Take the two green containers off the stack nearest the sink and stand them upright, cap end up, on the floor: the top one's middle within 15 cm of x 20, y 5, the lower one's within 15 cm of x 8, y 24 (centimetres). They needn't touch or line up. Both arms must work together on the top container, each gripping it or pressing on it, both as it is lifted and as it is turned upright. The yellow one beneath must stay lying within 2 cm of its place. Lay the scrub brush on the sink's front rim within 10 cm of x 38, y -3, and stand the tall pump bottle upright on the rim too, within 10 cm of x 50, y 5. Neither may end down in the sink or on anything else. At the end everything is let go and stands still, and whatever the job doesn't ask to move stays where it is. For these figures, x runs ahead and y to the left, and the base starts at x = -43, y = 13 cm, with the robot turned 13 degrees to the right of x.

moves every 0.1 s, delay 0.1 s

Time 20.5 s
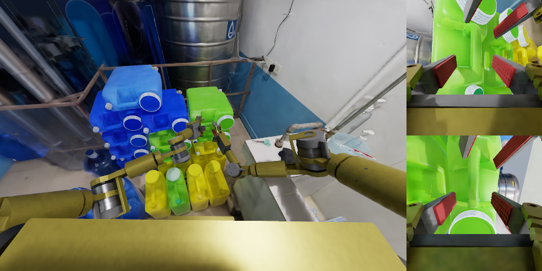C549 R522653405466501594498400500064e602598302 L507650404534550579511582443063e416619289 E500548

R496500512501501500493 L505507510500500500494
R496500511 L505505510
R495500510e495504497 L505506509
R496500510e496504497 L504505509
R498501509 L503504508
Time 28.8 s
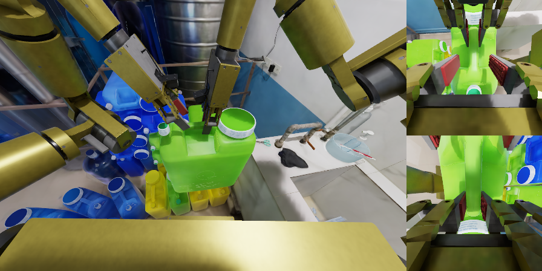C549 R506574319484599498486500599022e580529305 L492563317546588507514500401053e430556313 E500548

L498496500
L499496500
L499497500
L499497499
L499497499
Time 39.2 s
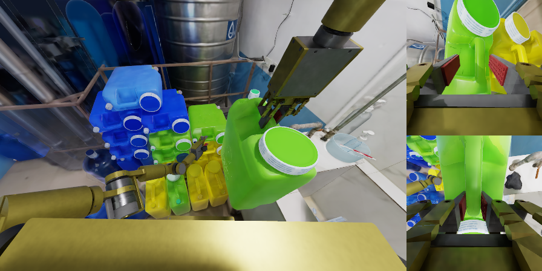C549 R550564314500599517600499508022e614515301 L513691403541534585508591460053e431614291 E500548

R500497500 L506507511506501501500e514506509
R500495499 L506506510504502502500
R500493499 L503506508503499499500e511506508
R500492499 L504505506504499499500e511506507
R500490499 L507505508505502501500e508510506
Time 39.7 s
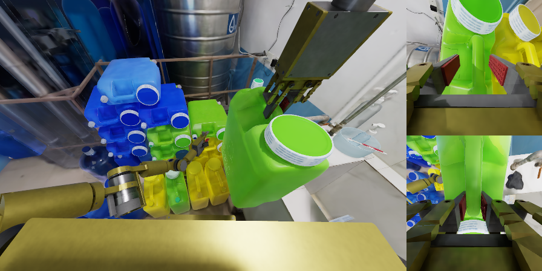C548 R550557316500599517600499508022e611512300 L515684410542528586507594466053e434612295 E500548

R500491499 L505505510504502502500
R500493498 L502504508503499500500e505512504
R500492498 L504505507504500500500e506511504
R500490499 L505504506504501501500
R500492498 L502503504502500500460
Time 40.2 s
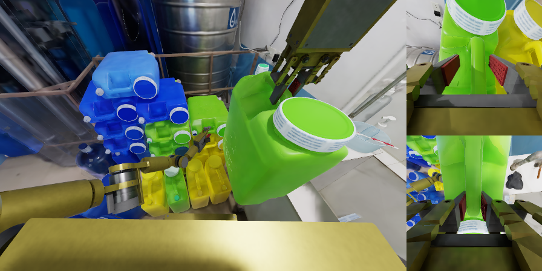C548 R546545319500599517600499507022e604505298 L515674417543522587505596473053e432607301 E500548

R500492498 L501502501500500500460
R501491499 L500500500500500500460
R501492500 L500500500500500500476
R500494500 L500500500500500500475
R500497499 L500500500500500500475
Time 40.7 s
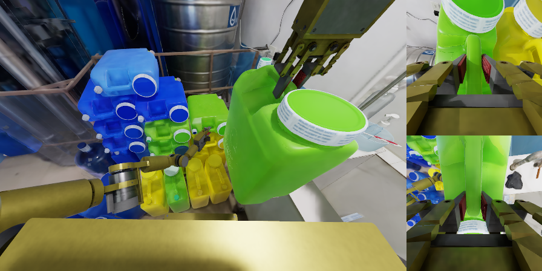C549 R547541318499599517600499509022e602503296 L514673416541522588505596474026e433607297 E500548

L503494495505501501490
L504489490509501502490
L505488487510501502490
L506487486512502502490
L506488487511502502478
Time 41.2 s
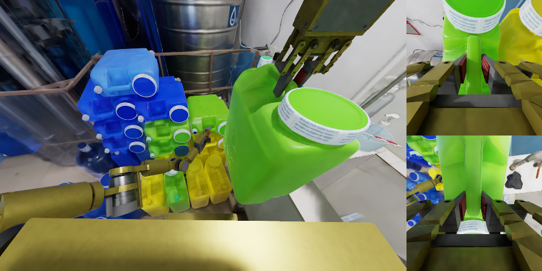C549 R547541318499599517600499509022e602503295 L514669413542512590503599485024e432610296 E500548

L505490488510502502479
L503494494506501502479
L501500499502500502479
hold
hold
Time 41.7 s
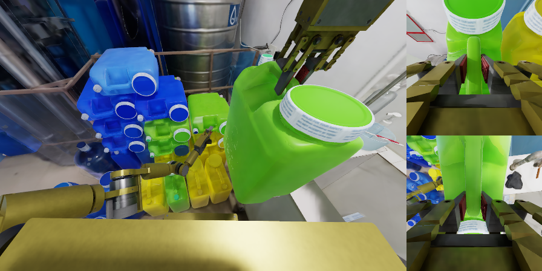C548 R549538319499599517600499509022e604500296 L519662410544502590501600498022e436610296 E500548

hold
hold
hold
hold
hold
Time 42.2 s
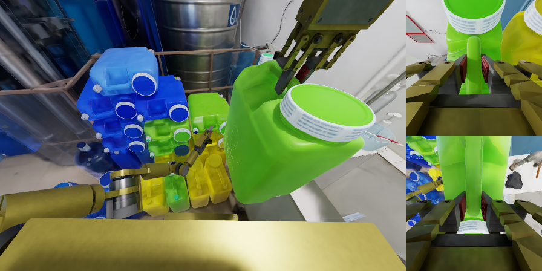C548 R549537319499599517600499509022e604500296 L519661410544501590500600499022e435610296 E500548

hold
L500498502e499500501
L500493508498500498490e495498504
L501486516497501497490e489496509
L501477524497502496490e486491514
L502465529495503495490e480489517
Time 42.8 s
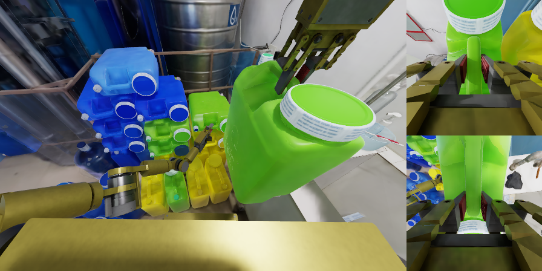C548 R549537319499599517600499509022e604500296 L520659413545503589502600496022e433609298 E500548

L502454531495504494490e472487520
L501443530496506494490e472482521
L505428527496508494490e469478522
L503416521498509494490e467475521
L503405512499510495490e466472520
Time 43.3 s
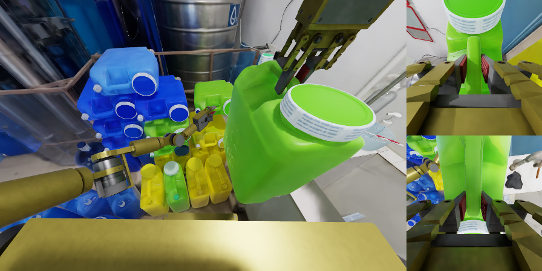C548 R549537319499599517600499509022e604500296 L523627429557506582513598484022e418599309 E500548

L502398501500512496490e465469518
L500393488502513497490e465467516
L497392476503513499490e465467512
L495397465504513500490e467466509
L492404457506513503490e468466507
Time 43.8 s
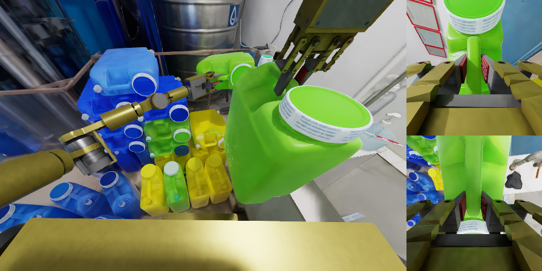C548 R549538319500599517600499509022e604501296 L525573422575502566513597482022e400583317 E500548

L490416451507512504490e470467505
L489429450506510504490e473471502
L488444453506508505490e477475501
L489457460506506505490e481480499
L492471470504504504490e487485499
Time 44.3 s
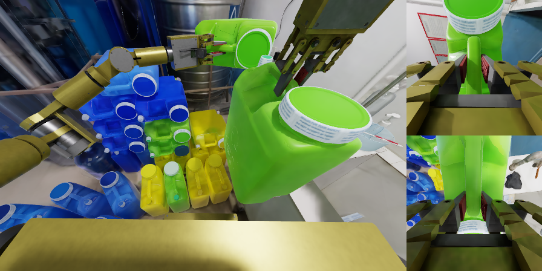C549 R547540318500599517600499509022e602502295 L519537393587503549502600491023e384570317 E500548

L495484483502502502490e492491499
L497493494e496497500
L499498499
hold
hold
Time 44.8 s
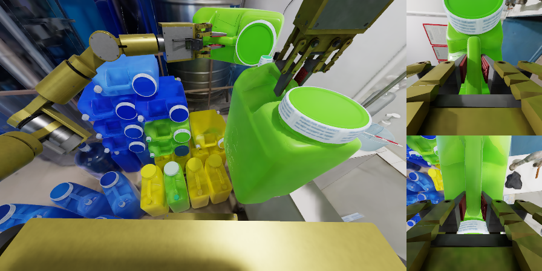C549 R547540318500599517600499509022e602502295 L517531387588504547498600494023e381566316 E500548

hold
B496500502
B491500503
B486500503
B482500504
B480500505
B480500505
B480500505
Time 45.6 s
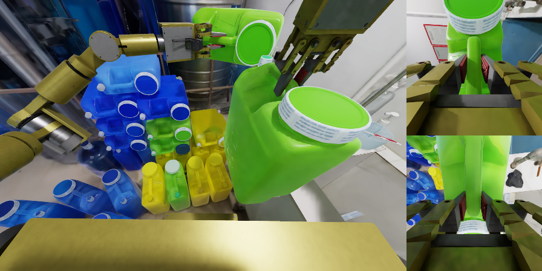C549 R544541321500599517600499507022e599503297 L516532390589504545498600494023e378567322 E500548

B481500505
B481500505
B481500505
B480499505
B480499505
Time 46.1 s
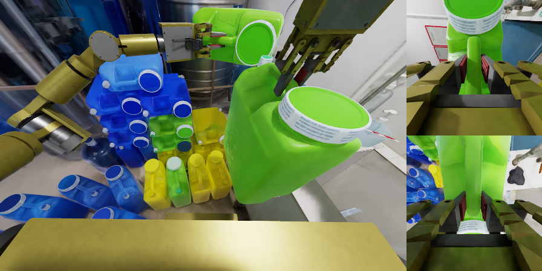C549 R548539318500599517600499507022e603502294 L519530388589504545498600494023e382566320 E500548

B480499506
B480500505
B481500505
B481500505
B481500505
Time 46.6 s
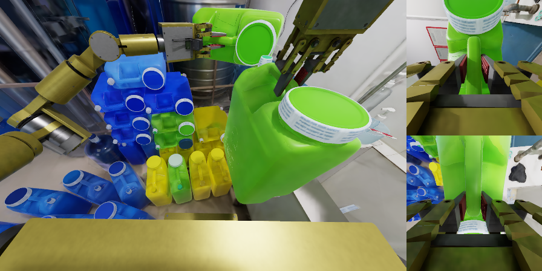C548 R547539320500599517600499507022e601502296 L518530389589504545498600494023e381566322 E500548

B480499506
B480499506
B480499505
B480500505
B480500505
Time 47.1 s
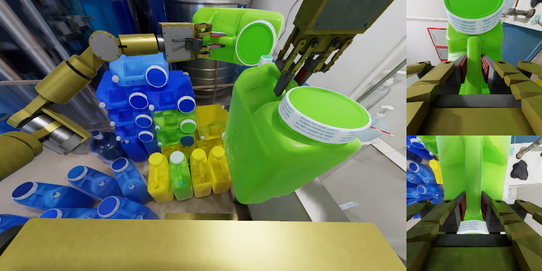C549 R546542320500599517600499508022e601504297 L517532390589504546498600494023e380568321 E500548

B481500505
B481500505
B481500505
B480500505
B480499506
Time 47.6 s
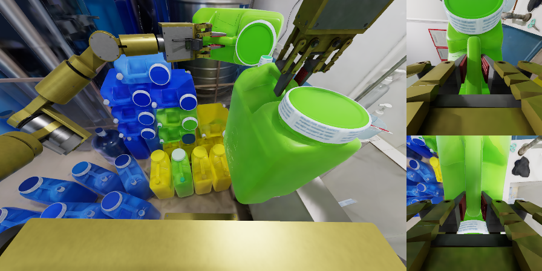C548 R548538316500599517600499507022e603501292 L520529385589504546498600494023e382565317 E500548

B480499505
B480499505
B480500505
B481500505
B481500505
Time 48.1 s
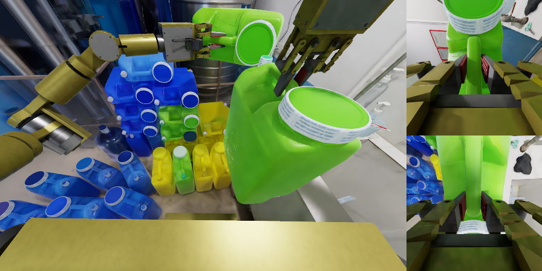C549 R546540317500599517600499507022e601502293 L518531386589504546498600494023e380566318 E500548

B481500506
B480500506
B480500505
B480499505
B480499505
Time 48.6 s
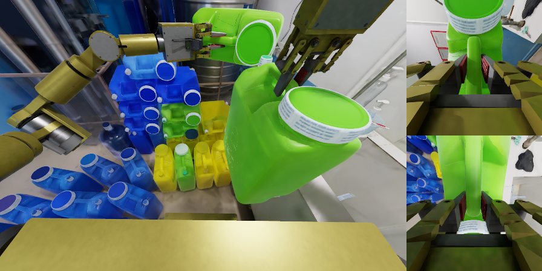C548 R548538318500599517600499508022e603501295 L518529387589504546498600494023e382565318 E500548

B481499505
B481500505
B481500505
B480500505
B480500506
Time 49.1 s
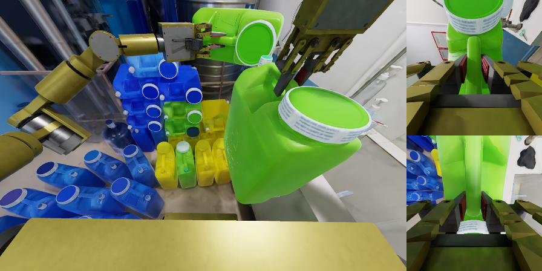C549 R545538318500599517600499507022e600501293 L517529387589504545498600494023e379565320 E500548

B480500506
B480500505
B480500505
B480499505
B481499505
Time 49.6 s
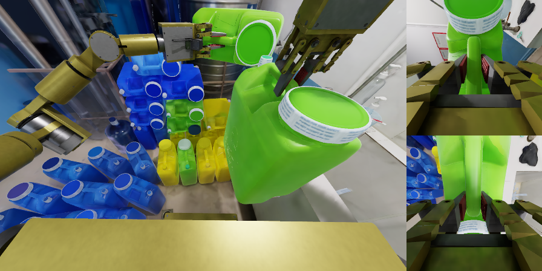C549 R549540315500599517600499508022e604502292 L520531384589504546498600494023e383566316 E500548

B481499505
B481500505
B480500505
B480500505
B480500506
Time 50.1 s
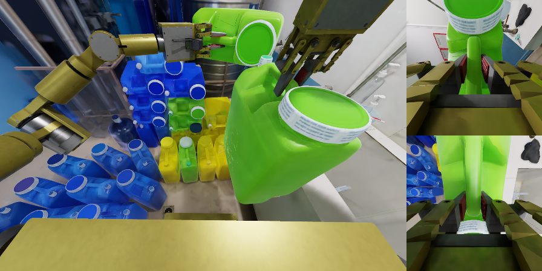C549 R548539319500599517600499507022e602502295 L519530389589504545498600494023e382566321 E500548

B480500506
B481500505
B481500505
B481499505
B480499505
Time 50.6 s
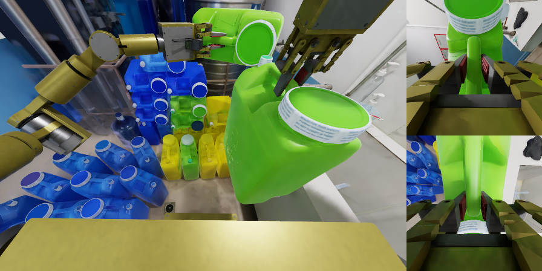C549 R548540317500599517600499508022e603502293 L519530386589504546498600494023e382566318 E500548

B480499505
B480500505
B485500504
B490500503
hold
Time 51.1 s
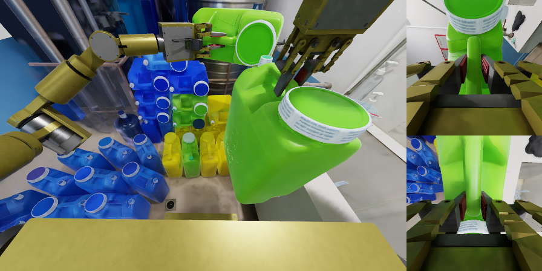C549 R548538317500599517600499509022e603500294 L519528386588504547499600494023e382564316 E500548

hold
hold
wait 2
R498502502e500500501
R493510506e498502502
R487522510500500498490e495504503
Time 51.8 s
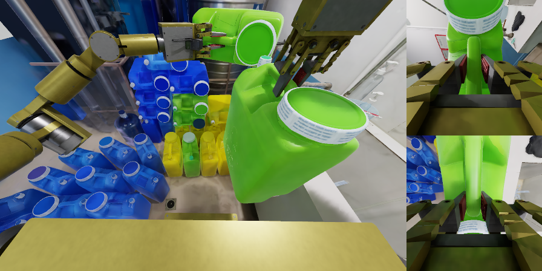C549 R544543320500599517600499508022e599505296 L516533388589504546498600494023e379569319 E500548

R483533514500500496490e492505504
R481542518500500496490e490506505
R481551521499500495490e489508506
R482559522499501494490e486508506
R485566522500501494490e486509506
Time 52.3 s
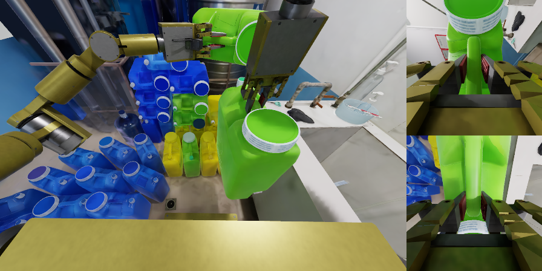C549 R534565329506598517599493508022e595508298 L516533388589504546498600494023e379569319 E500548

R491570522500501494490e487509506
R497571522500501494490e487508505
R503569522501501494490e487508504
R508566521502502495490e487507503
R513561521502502495490e487506502
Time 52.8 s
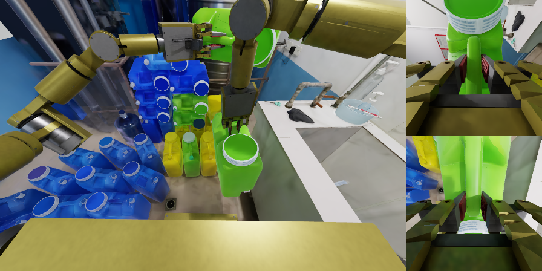C549 R531603341515597517598484506022e588513301 L516533388589504546498600494023e379569319 E500548

R517554521502501495490e486505502
R518546519503501495490e487504501
R518537518503501496490e489503500
R516529514503500497490e492502500
R513520511502500498490e494501500
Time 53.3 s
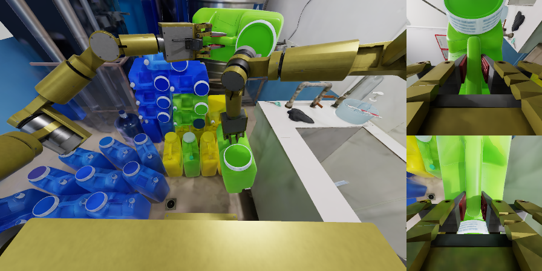C549 R537627350522595521597477503022e581516302 L516533388589504546498600494023e379569319 E500548

R507510506501500499490e496501500
R504503503e498500500
hold
hold
hold
